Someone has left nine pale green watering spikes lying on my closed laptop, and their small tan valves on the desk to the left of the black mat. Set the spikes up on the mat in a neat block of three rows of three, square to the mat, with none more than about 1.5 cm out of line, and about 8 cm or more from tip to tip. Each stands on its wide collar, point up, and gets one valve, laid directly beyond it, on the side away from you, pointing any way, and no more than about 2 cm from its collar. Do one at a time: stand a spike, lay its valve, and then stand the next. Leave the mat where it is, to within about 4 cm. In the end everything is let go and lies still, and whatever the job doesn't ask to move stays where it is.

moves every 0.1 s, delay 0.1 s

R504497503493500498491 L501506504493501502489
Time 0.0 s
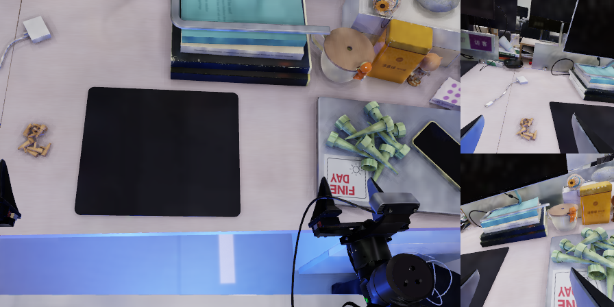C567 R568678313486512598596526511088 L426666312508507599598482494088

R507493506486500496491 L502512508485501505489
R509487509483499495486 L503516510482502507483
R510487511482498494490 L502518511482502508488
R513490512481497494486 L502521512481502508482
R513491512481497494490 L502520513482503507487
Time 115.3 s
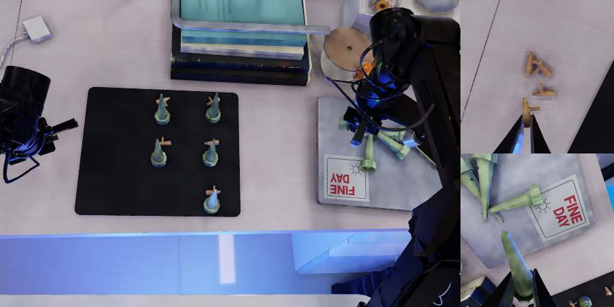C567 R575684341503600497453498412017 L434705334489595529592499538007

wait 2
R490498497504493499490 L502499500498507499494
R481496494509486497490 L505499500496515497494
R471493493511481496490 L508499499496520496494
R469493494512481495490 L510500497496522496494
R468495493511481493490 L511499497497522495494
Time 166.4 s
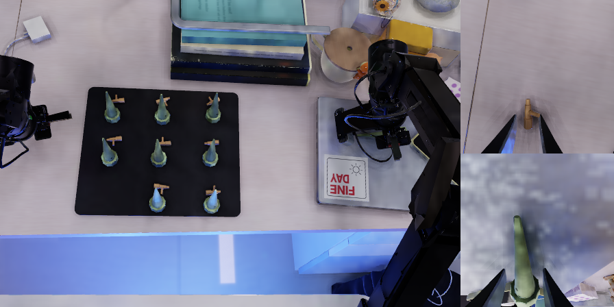C567 R604707348543590500496502600035 L429713345492594532597500524022

R501501500500501498473 L500503499500500500479
R501501500500501498473 L501503499500500500479
R501501499500501499486 L500503498500500500492
R501501499500501499492 L500503498500501500495
R501501499500500499492 L500503498499500500495
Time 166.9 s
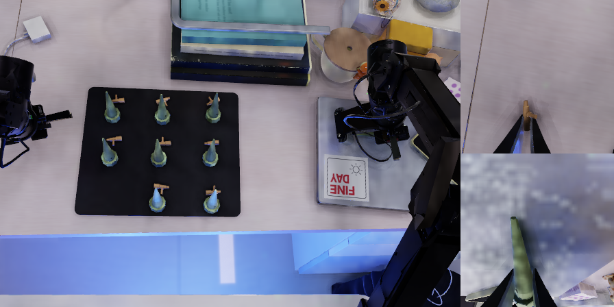C567 R605707349544590500497501600017 L429713346493594534597499524007

R501501499500500499492 L500503498499500500495
L500503498
L500502498
R500494499 L500501498
R500488499 L500499498
R500481499499500506490 L500496498
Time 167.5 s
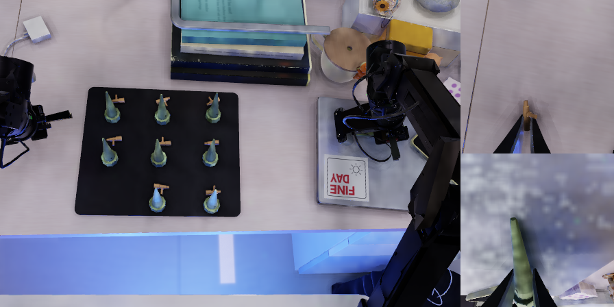C567 R605707348545590500497502600017 L429713346493594534597499524007

R500474502501500511490 L500493497
R498470501501500517490 L501489496
R496470500500499520490 L501485496499500500495
R494472499500498520490 L503483496500500499495
R494476498499498517490 L504483496
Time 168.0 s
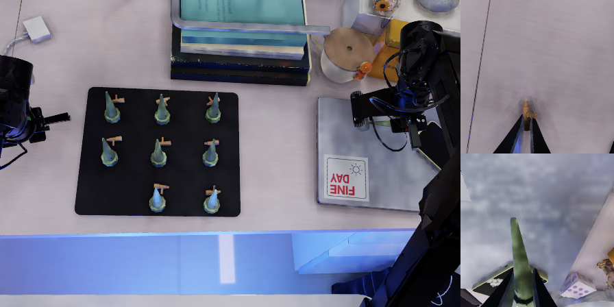C567 R605696349525597499499501600017 L429712343492595530597500523007

R494481497499498514490 L504486496501500499495
R494488498499499510490 L504489499
R495489499500499509490 L503491498
R496490500500499508490 L503490498501500499495
R496489500500499508490 L503489499
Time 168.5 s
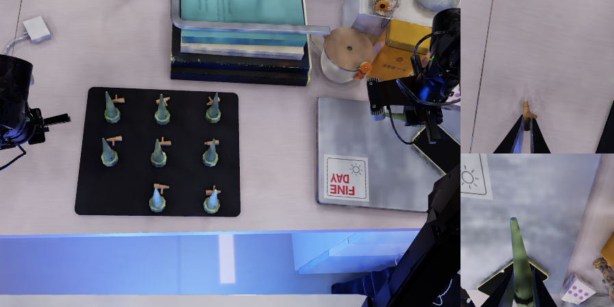C567 R605689348509600498498502600017 L430709341493595529597500523007

R496489500500499508490 L504490498
R495490500501499508490 L504490499
R495490500501499508490 L503490499
R496491500501499507490 L502492499
R496494500500499504490 L502493500
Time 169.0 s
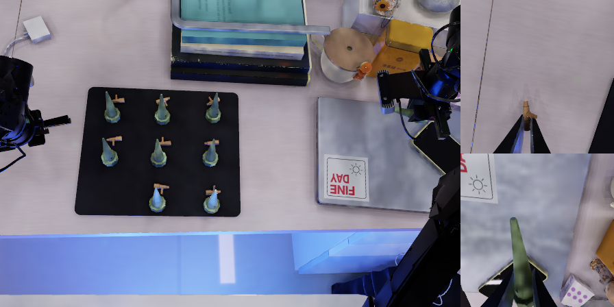C567 R605685349499600498499502600017 L431707339493595529597500523007

R496496500 L502493502
R497497501 L502493502
R497497501 L502493503
R497497501 L501493503
R497497501 L501495503
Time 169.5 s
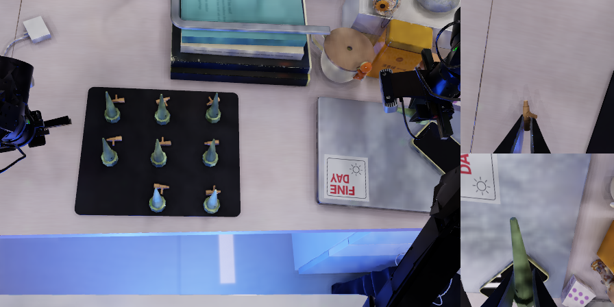C567 R605685348497600498499502600017 L431706339493595529597500523007

R497497501 L501497502
R497498501 L500498501
R499498501
hold
hold
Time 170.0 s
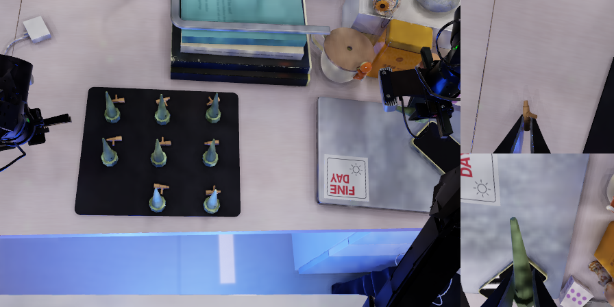C567 R604684349496600498498502600017 L431705340493595530597499523007

hold
hold
R490498497503504501490 L501500499498505499495
R479496495507508502490 L502499498498509498495
R469492495510510502490 L504500497498513497495
R466490497511511502490 L504500496498514497495
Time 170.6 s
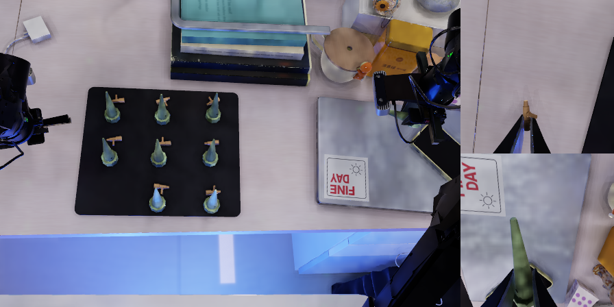C567 R599683346495600502503498600017 L431705339497595529598498517007

R465491496510512502490 L505500496498514497495
R465491496510513503490 L505500496498514496495
R465491496510513503490 L506499496499514496495
R466492496510513503490 L506498496499514496495
R466492496510513504490 L506498495500514496495
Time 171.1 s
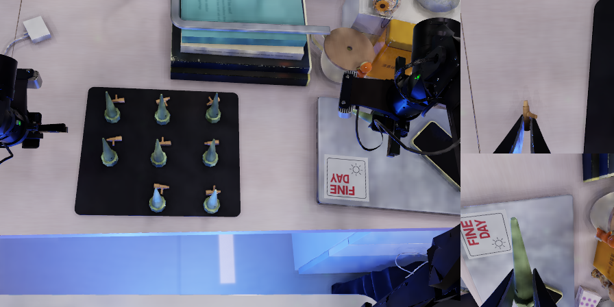C567 R582680341493598517519485597017 L433704338507596527600494497007

R466492496510513504490 L507499494500514496495
R466492496510513505490 L507499494500514496495
R466492496510513504490 L507499493499514496495
R467492496510513504490 L507499493500514496495
R467493496510513505490 L507498493500514496495
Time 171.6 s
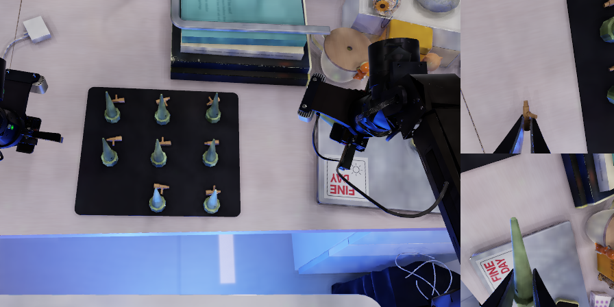C567 R564677337490594531536474590017 L434703336516596525597489478007

R467493497510513506490 L508498493501514495495
R467493497510513506490 L508499493501514495495
R467493497510513506490 L509499493501514495495
R467492497511513506490 L509499492501513495495
R466492498511513507490 L509499492501513495495
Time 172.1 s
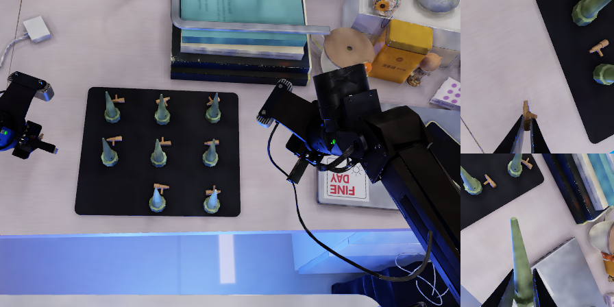C567 R547675332488589545551467579017 L436702334526594522590485459007

R466492498511513508490 L508499492502514495495
R466493498510513509490 L508499492502514494495
R466493497510513509490 L509499492502514494495
R466493497511513509490 L509499492502513494495
R466493497511513509490 L509499492502513494495
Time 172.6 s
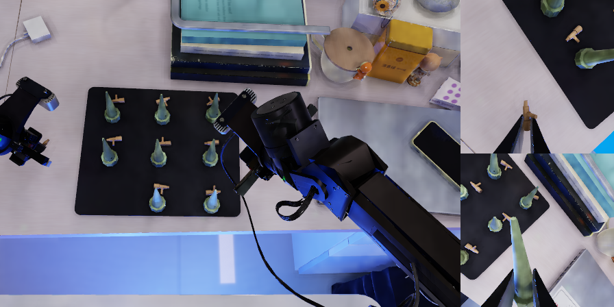C567 R529673327486581557566464566017 L438701331536591519580481442007

R466494498511512510490 L509499492503513494495
R466494498511512510490 L509499492503514494495
R466495498510512510490 L510499492503514494495
R465494497510512511490 L510498492504513493495
R464492497511511512490 L509499491504513493495
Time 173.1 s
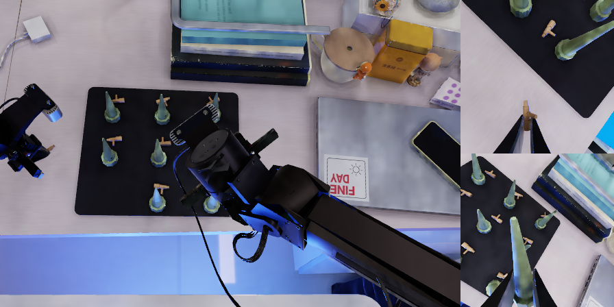C567 R512673323486572568578465552017 L441701328544588516566480427007

R464492497512511512490 L510499491504513493495
R464492498511511513490 L510498492504513493495
R465492497511511513490 L510498492504512493495
R465492497511510513490 L509499492504512492495
R465494496511510513490 L509500491504512492495
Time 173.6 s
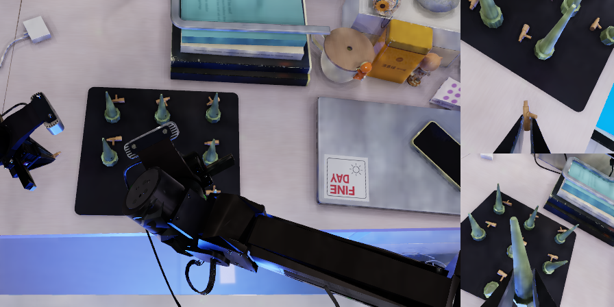C567 R495674318485560579588472538017 L443700326553584513550482415007

R465497496511510514490 L510500491504512492495
R466499496511509514490 L510500491504512492495
R467504496511509514490 L510500492505512492495
R469507496511508515490 L509500492505512492495
R473513497511508515490 L508499493505512492495
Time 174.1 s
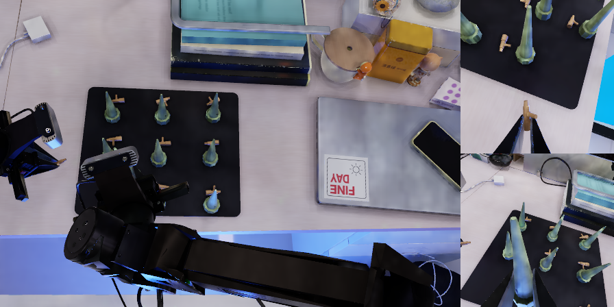C567 R478678314484547587595482527017 L446700323561578510533486407007

R476516498511508515490 L508499493505512491495
R482521499510507514490 L509499493505511491495
R486524499509506513490 L508498494506511491495
R491526501506505509490 L508498494506511491495
R494527501504504506490 L508499494506510491495
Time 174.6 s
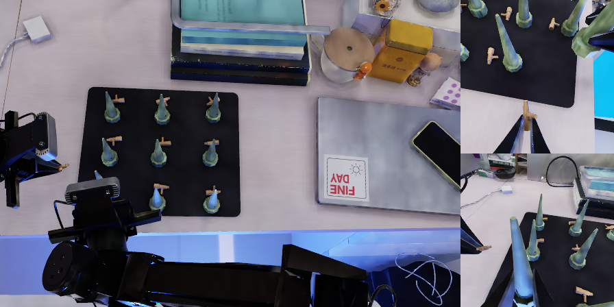C567 R468692312483535592598495520017 L447701321569572506516493402007

R498526501503503504490 L507498495506510491495
R501525501503503504490 L507498495506510491495
R501517501503503504490 L506497496503507492495
R501510502503503504490 L505497497501503494495
R501502502503503504524 L505497498500501496495
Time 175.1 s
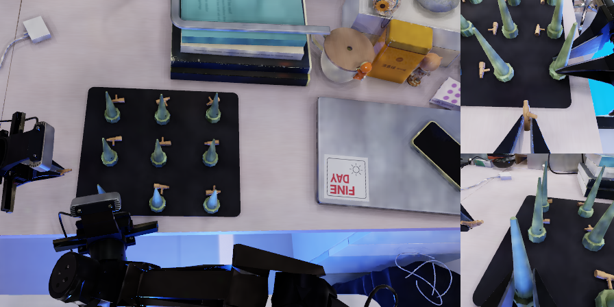C567 R467706312484534593598496519017 L448701320574567502503500400007

R502497502502503503524 L504498498500500496495
R502495502502503503517 L504498498499500496495
R502495502502502502500 L504497498499500496495
R502495502503502502500 L503498499
R502495502503502502500 L502499499
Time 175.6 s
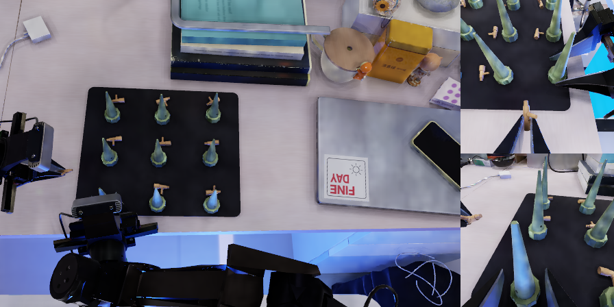C567 R467707312483533593598497518040 L449700320576565502502500400007

R502495501502502502500
R502491498
R502486494
R502477491498500500500
R502474490495500499500
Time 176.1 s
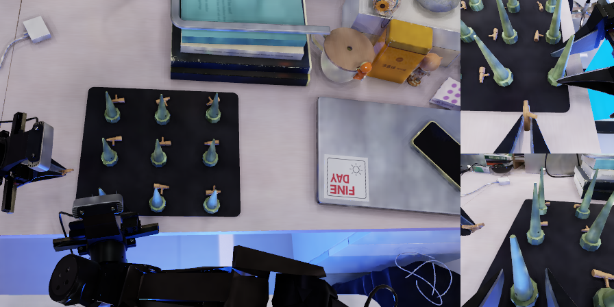C567 R468703311485532594599498517040 L449700320577564502502500400007

R504470490491500499500
R505471490487500498500
R507472491486500497500
R509477493486499497500
R509481495488499497500
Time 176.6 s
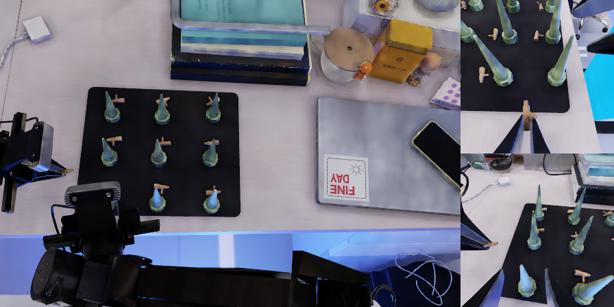C567 R469688308486545588599499516040 L449700320577564502502500400007

R506490497492500498500
R504492497494500499500
R504492497494500499500
R504488498494500500500
R503489498495500500500
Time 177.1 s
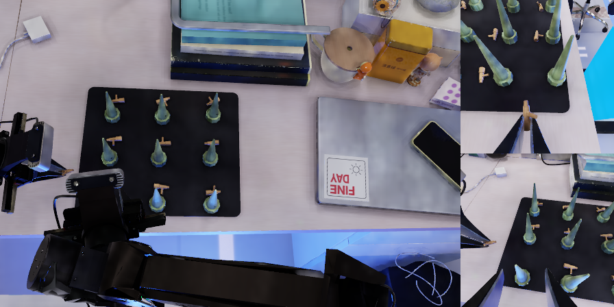C567 R471682307488555583599498516040 L449700320577564502502500400007

R503492498495500500500
R503493498495499500500
R502492498496499500500
R502491498496500500500
R501494498497500500500
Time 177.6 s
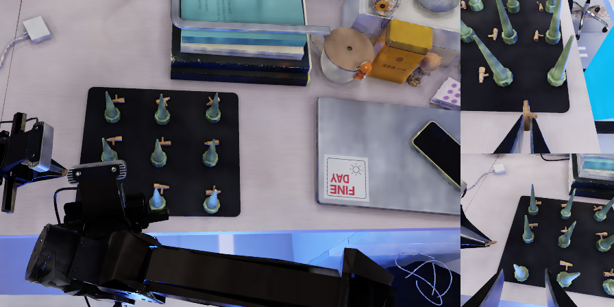C567 R473678306488560579599498517040 L449700320577564502502500400007

R501497499
hold
hold
hold
R512497500499498501500 L507505500
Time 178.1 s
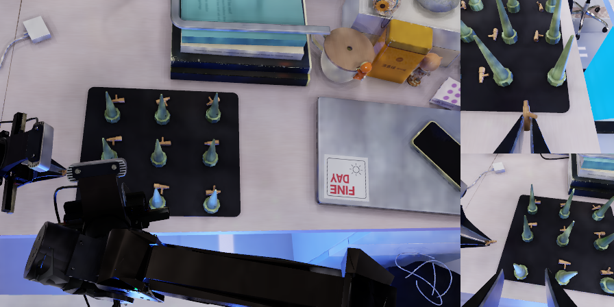C567 R473677306488561578599498516040 L449700320577564502502500400007

R524496501499497501500 L514509499
R531495502500496500509 L522512501
R532496502500496500509 L525514503
R533498502500495500509 L525514504
R533498503500495500505 L523514504
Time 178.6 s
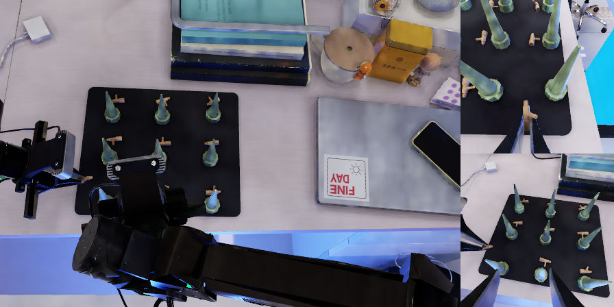C567 R487675307485562577598499520049 L458706318577564500501499400007

R532499503500495500507 L518513504
R532499503500495500505 L514512505
R532500503500494500507 L509510505
R532500503500494500505 L506507504
R532501503500494500507 L503504503502499501514
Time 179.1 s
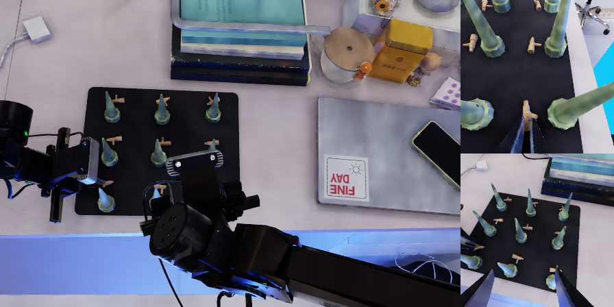C567 R505674308480562576597500526060 L465711319577563501502499400007

R532501504500495499505 L501502503502499502512
R528501504500494499507 L499501503502500502508
R525502503500494499505 L499501504
R512502501500495500500 L495497503
R501502500500497500500 L491493503
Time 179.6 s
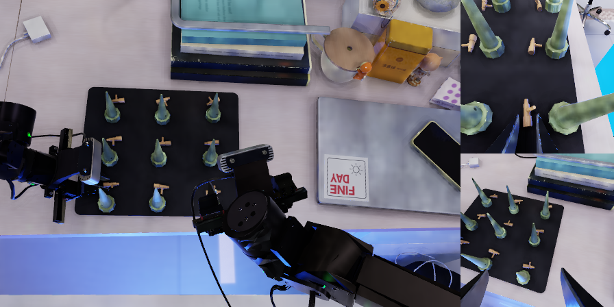C567 R520673310476562575595500531070 L466711319577563501502499400017

R496502500 L486485501
R497502500 L483479501
R498502500 L482472499
R498502500 L483468497
R498501500 L489476497
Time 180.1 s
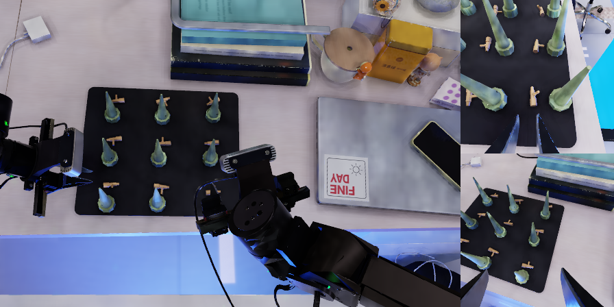C567 R521674310474562574594500533070 L459702320576564503503500400017

L491480497
L490480498
L489479499
L492484498
L492494498500501499538
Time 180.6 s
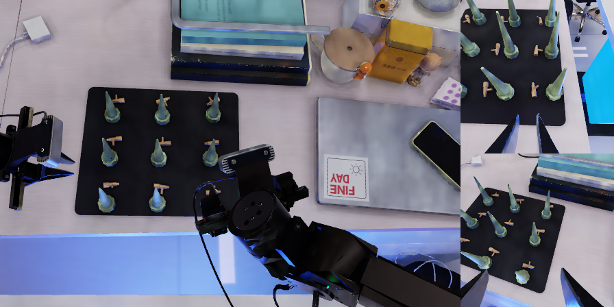C567 R520674310474562574594500533070 L454693319576565502503500400017

L491500499500500499538
L492503499500500500523
L493503500501501500505
L494503499
L493503500
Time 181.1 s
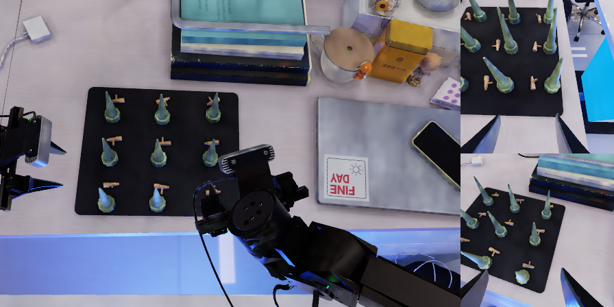C567 R520674310474562574594500533070 L450693319577564502503500400055

L493503500
L495502500
L498501500
hold
hold
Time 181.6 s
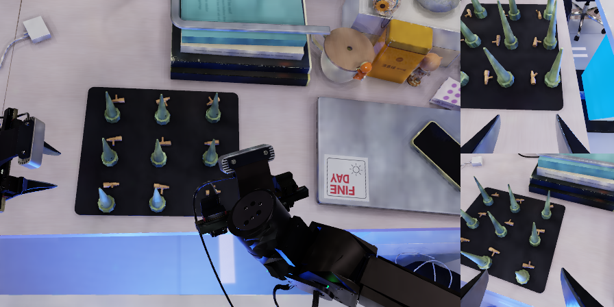C567 R520674310474562574594500533070 L448694319577564502503500400055

hold
hold
hold
hold
hold
hold
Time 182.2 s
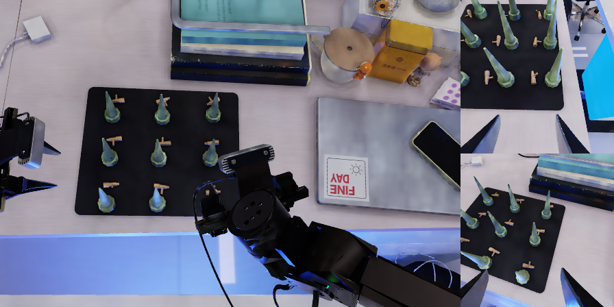C567 R520674310474562574594500533070 L448694319577564502503501400055

hold
hold
hold
hold
hold
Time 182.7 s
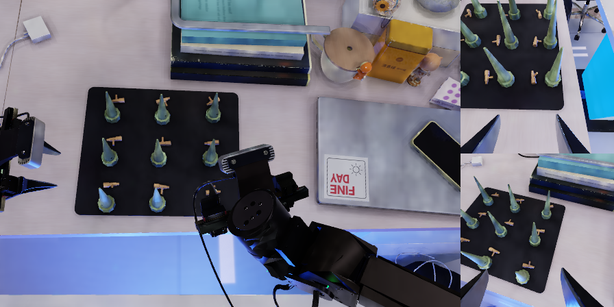C567 R520674310474562574594500533070 L448694319577564502502501400055

done
